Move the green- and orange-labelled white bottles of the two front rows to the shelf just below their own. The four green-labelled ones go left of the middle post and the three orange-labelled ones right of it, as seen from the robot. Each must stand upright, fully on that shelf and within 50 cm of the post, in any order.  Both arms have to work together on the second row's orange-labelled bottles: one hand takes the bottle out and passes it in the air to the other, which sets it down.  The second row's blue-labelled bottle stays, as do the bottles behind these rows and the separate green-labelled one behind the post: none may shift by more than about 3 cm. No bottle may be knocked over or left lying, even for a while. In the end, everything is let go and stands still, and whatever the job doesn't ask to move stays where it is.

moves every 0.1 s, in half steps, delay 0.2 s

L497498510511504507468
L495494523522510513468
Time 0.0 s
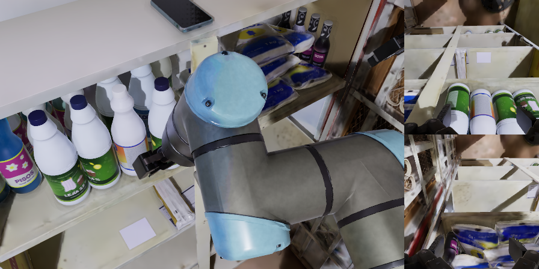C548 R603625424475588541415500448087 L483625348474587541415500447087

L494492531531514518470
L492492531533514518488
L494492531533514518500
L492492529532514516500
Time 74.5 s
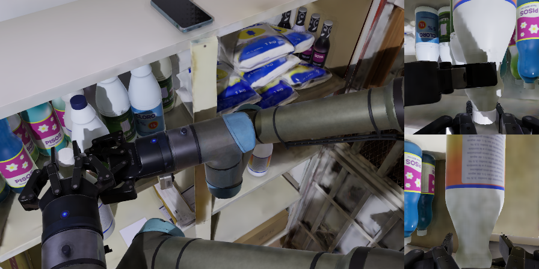C548 R439626340404507472528501404065 L441612345468505595405500468030

R495502497 L502504502
R497502496 L502504502
L500504500
hold
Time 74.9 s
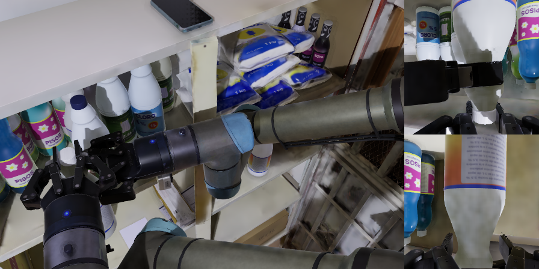C548 R439626340404508472528500404065 L441612345468505595405500468030

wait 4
R501502504
R501504510
R501504508500500500460
R501502506500500500460
R500500502500500500460
R500500502500500500460
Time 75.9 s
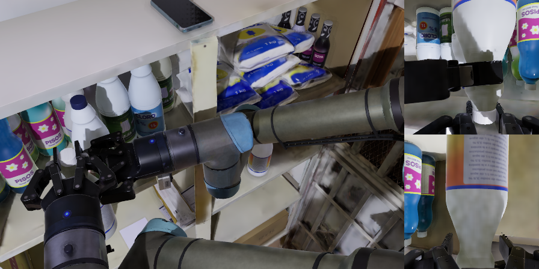C548 R439627341404508472528500404052 L441612345468505595405500468030

R500500500500498500460
R500500500500498500460
R500500500500500500460
hold
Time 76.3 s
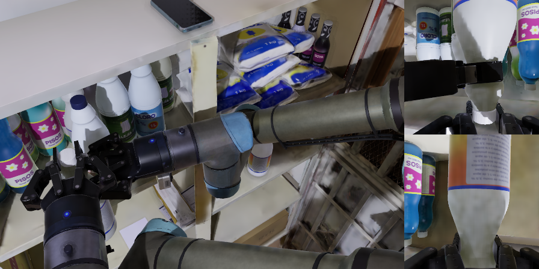C548 R439627341405508471529500404043 L441612345468505595405500468030

hold
hold
hold
L502500500500502500535
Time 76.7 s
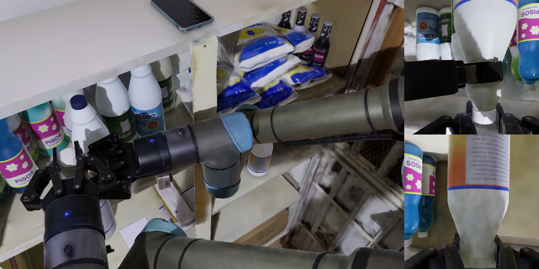C548 R439627341404508472528500404043 L441613345468505595405500468030

L502500500500500500535
L500498500500500500535
L498500500500498500525
R505508503 L498500500500500498512
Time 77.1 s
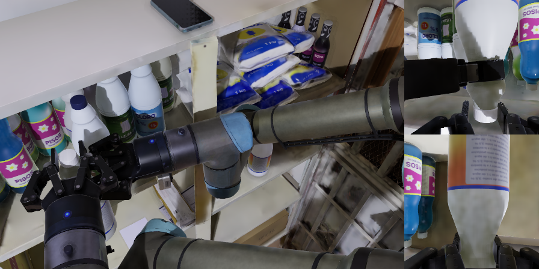C548 R439627341404508472528500404043 L441612345468505595405500468053

R509518507
R514528510
R512530513
R512530513
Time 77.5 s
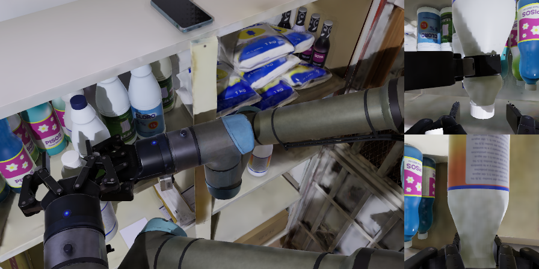C548 R440629341404508472528500404043 L441612345468505595405501468065

R514528514500502500490
R518526514500504500490
R520524513500506500490
R522520513500508502490
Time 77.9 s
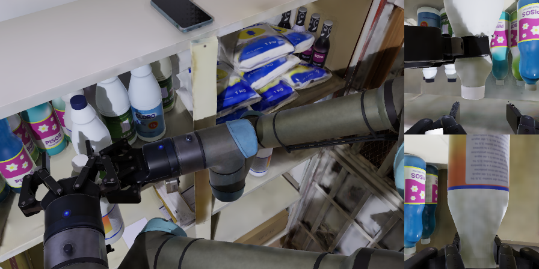C548 R443635343404508473528500404043 L441612345468505595405501468065

R524516515500510502490
R526516515500510500490
R526514517500510500490
R526514515500510500490
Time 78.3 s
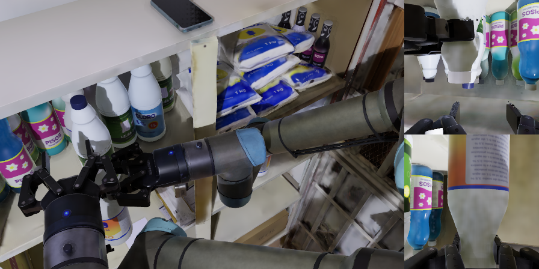C548 R447639346403507478522500403043 L441612345468505595405501468065

R524514515500512502490
R524516515500510500490
R524514515500510500490
R526514513500510500490
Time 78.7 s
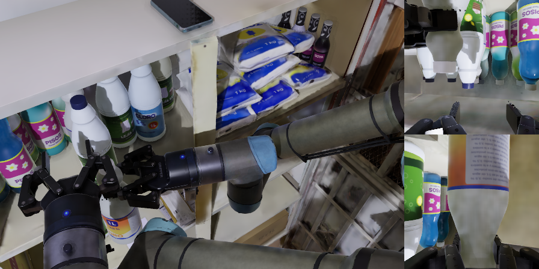C548 R451641348402507483517500401043 L441612345468505595405501468065

R526514515500510502490
R526514513500510502490
R526514513500510500490
R526514515500512500490
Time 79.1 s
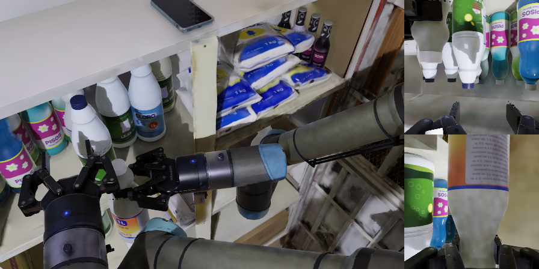C548 R456645350401507490510500401043 L441612345468505595405501468065

R526514513500510500490
R524514513500510500490 L503508508498498500500
R524514513500510500490 L506514517496496499500
R526514515500510500490 L509520525494494499500
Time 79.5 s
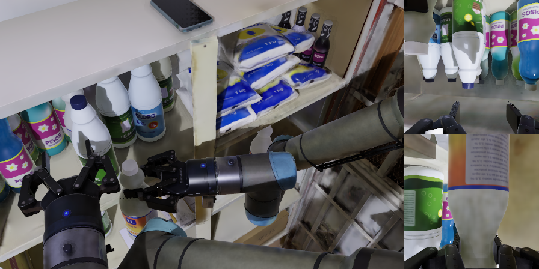C548 R460648352400508496504500400043 L441612345468505594405501468065

R526514515500510502490 L509520525494494497500
R526514515500510502490 L507522523494494499500
R526516515500510502490 L507522523494494497500
R526520515498510500490 L507522523494492499500
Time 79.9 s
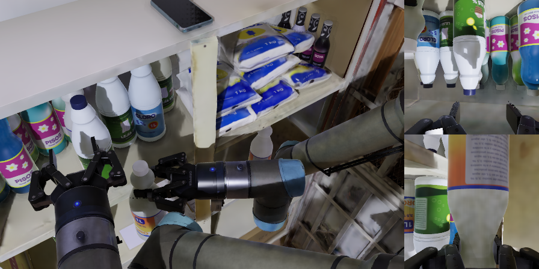C548 R465651355400507502498500400043 L442616350464509593407500464065

R524518515498510500490 L509520523494492497500
R515510510500508500490 L506514515
R513510508500506500490 L506512513
R515510508500506500490 L506512513498498500500
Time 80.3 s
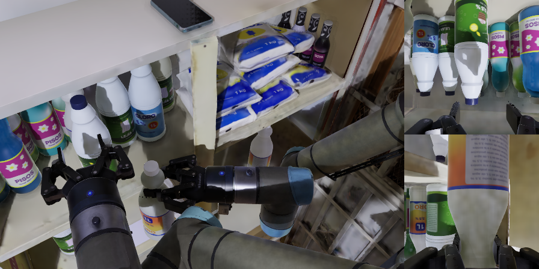C548 R469654357401507508492500400043 L444619354460513591408500460065

R517512508500506500490 L506516517498496498500
R517512510500508500490 L506514515498494498500
R515510510500506500490 L506514513
R513510508500506500490 L506512513498496500500
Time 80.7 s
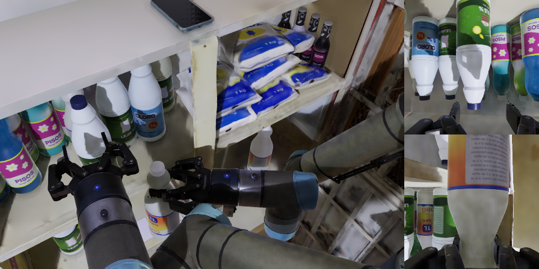C548 R472655358401507512488500401043 L444621356458514590409500458065

R511508507 L504512512
R511508507500504500490 L503512510498498498500
R511508505500504500490 L503510508
R509508507 L505510509498498498500
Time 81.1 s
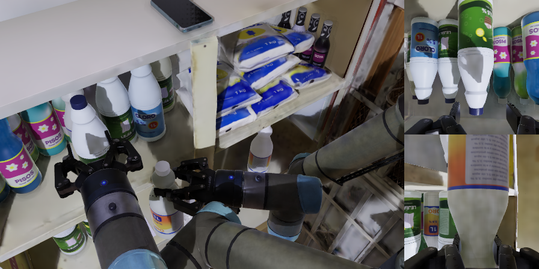C548 R474657359401507514486500401043 L445622358456515589410500456065

R507506505500504500490 L505508507
R506506503 L503508508
R507504505 L503508506498498498500
R506504501500502500490 L503508506
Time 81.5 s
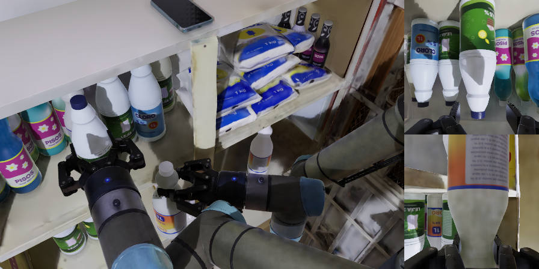C548 R475658360402507516484500401043 L445623360456516588411500455065

R506504503 L503508504
R505504503 L501506504
R504504501500502500490 L503506506
R505504503 L503506506500498500500
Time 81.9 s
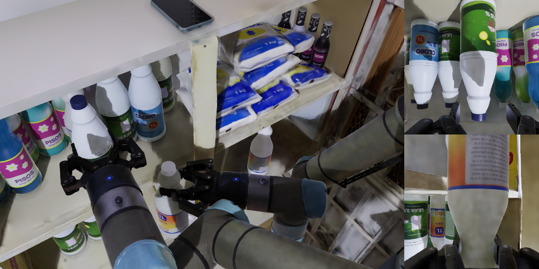C548 R476659360402507518482500402043 L446624360455517588411500454065

R505504505 L503508504
R504504501500502500490 L503506504
R505504503 L503506504
R505504503 L503506506498498498500
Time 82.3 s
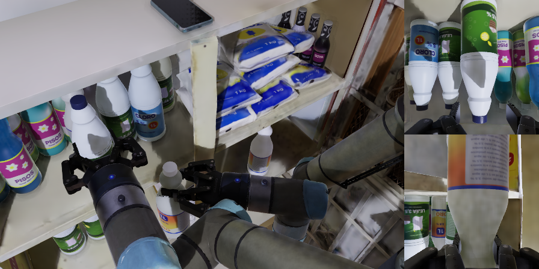C548 R477659361402507519481500402043 L446624361454517587412500453065

R505504503500502500490 L503508504
R505504503 L503506504
R505502503 L503506504
L501506504
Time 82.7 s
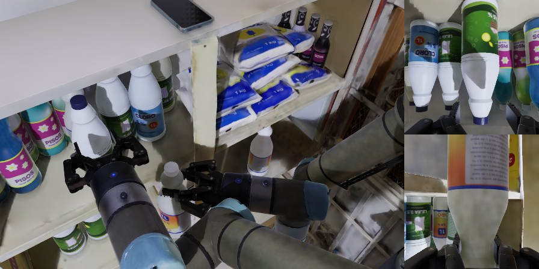C548 R478660362402507520480500402043 L446625362453518587412500452065

L500504502
L500504500
hold
hold
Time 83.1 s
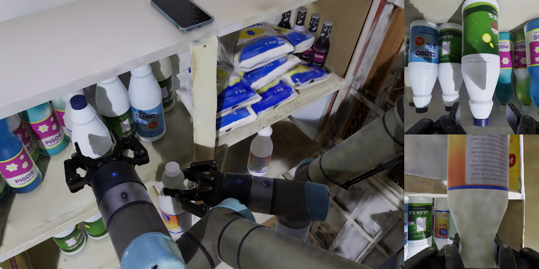C548 R478660361402507520480500402043 L446625362453518587412500452065

L495502511
L489502522
L484500530
L484500528
L484500528
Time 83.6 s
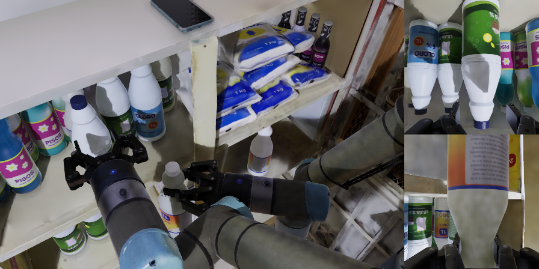C548 R478660361402507520480500402043 L445626365453518587412500453065

L484500530
L482498531
L484498528
L483498526
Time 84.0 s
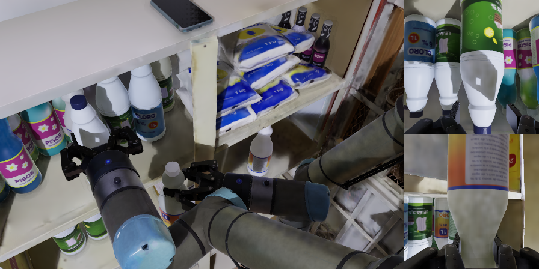C548 R478660362402507520480500402043 L442626370453518587412500453065

L485500526
L485500526
L487500524
L489498522
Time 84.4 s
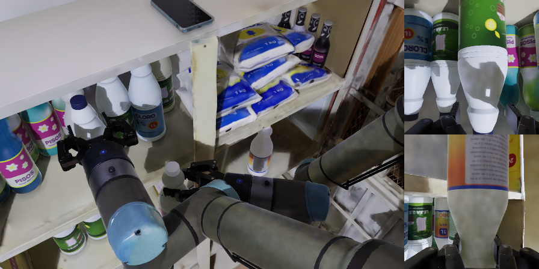C548 R478660362402507520480500402043 L439626375453518587412500453065

L490498517
L492498517
L492500515
L492500515
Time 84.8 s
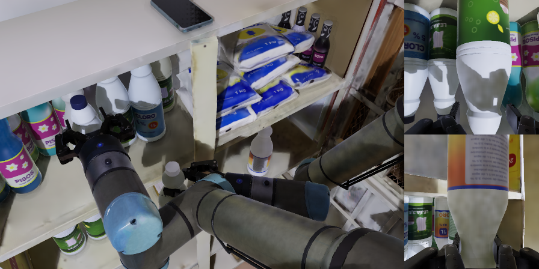C548 R478660362402507520480500402043 L438626378453518587412500453065

L492500513
L493498511
L493498511
L495498509
